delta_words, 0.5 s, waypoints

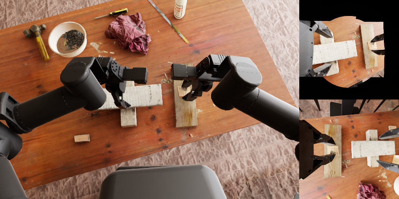R 104 791 277, -30 96 -1, -2 0 100, 42. L -111 785 266, 26 97 -2, -11 1 -99, 105. Camera 855, -5 96 29, 100 5 0

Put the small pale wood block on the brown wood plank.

R left 1 down 7 near 1 ccw 1 close 42 L left 21 down 12 near 4 tipnear 1 ccw 10 tipright 5 close 1
